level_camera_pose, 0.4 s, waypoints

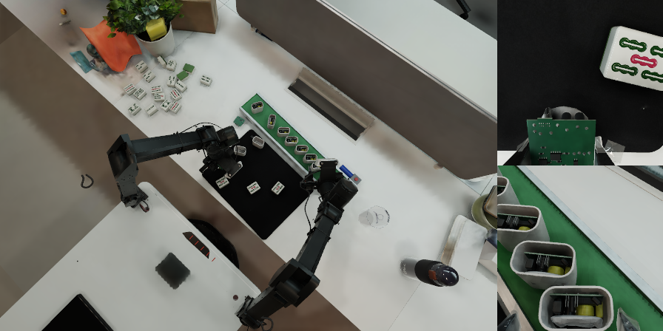R 262 988 228, -6 61 79, 100 1 7, 62. L -110 1019 267, 8 99 -10, -70 -1 -71, 38. Camera 1071, 0 97 24, 100 0 0
R566747307494561579600501507062 L472755317508599490430499429038

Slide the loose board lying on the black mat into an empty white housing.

R553737308495570571585465540062 L468744323534593485496486401026
